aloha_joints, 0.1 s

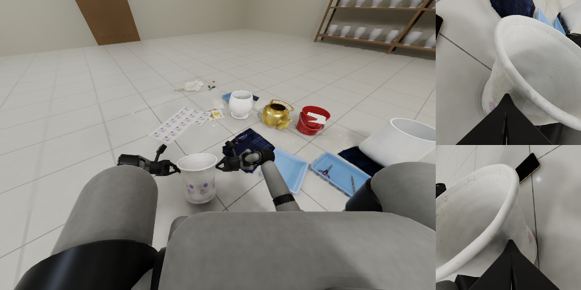R joints 11 3 -15 -112 16 71 -28, 467 65 168, 22 79 -57, 44 -60 -67, 0. L joints 14 28 22 -112 1 67 -82, 450 258 170, 30 -77 -56, -37 -64 67, 0. Torso joints 11. Base. Camera 63 61 742, 69 0 -72, 0 -100 0
[0.236, 0.494, 0.376, -1.960, 0.017, 1.164, -1.435, 0.00, 0.187, 0.053, -0.267, -1.951, 0.278, 1.244, -0.494, 0.00, 0.011, 0.000, 0.000, 0.000]

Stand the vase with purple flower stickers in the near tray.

[0.272, 0.532, 0.384, -1.987, 0.072, 1.174, -1.427, 0.00, 0.216, 0.071, -0.270, -1.991, 0.289, 1.261, -0.495, 0.00, 0.011, 0.000, 0.000, 0.000]
